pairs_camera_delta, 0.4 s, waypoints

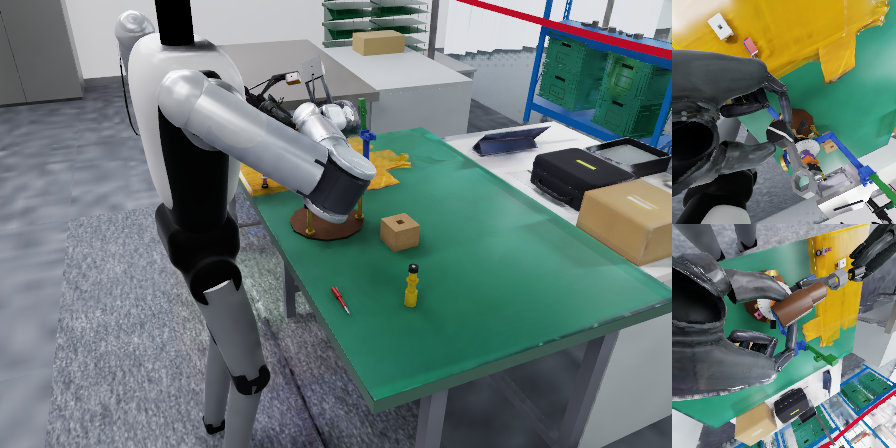R -26 -263 1332, -40 14 91, 87 -27 42, 28, tips 70 133 65, 40 134 143, 26 99 68, 2 107 72, -20 113 68. L -122 -300 1590, 60 49 -63, -64 -18 -74, 29, tips 51 -125 90, 6 -131 147, -8 -97 68, -29 -99 69, -49 -97 67. Camera 768, 0 -86 -51

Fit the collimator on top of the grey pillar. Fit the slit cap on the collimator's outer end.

R: position x=-11 y=+9 z=+52 rotation rx=+0.0 ry=-0.7 rz=+1.0 grip=-28 thumb thumb_x=+0 thumb_y=+0 thumb_z=+0 index index_x=+0 index_y=+0 index_z=+0 middle middle_x=+0 middle_y=+0 middle_z=+0 ring ring_x=+0 ring_y=+0 ring_z=+0 | L: position x=+0 y=-3 z=-23 rotation rx=-8.4 ry=-1.3 rz=-0.6 grip=-29 thumb thumb_x=+0 thumb_y=+0 thumb_z=+0 index index_x=+0 index_y=+0 index_z=+0 little little_x=+0 little_y=+0 little_z=+0
